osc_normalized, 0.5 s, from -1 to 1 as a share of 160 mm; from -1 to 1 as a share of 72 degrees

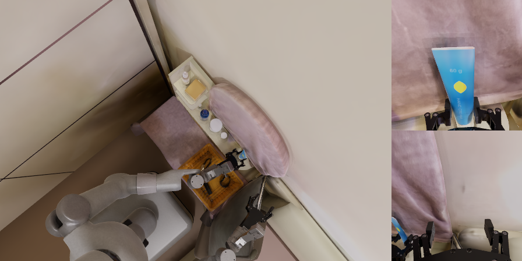R 565 -220 327, 95 16 -26, 16 -99 -2, 71. L 644 -36 143, 94 -20 -27, -20 -98 -1, 30. Camera 463 77 1577, 7 8 -99, 77 -64 0

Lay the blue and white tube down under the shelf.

[0.000, 0.000, 0.000, 0.000, 0.000, 0.000, -1.00, -0.434, 0.088, 0.114, -0.002, 0.001, 0.002, 1.00]
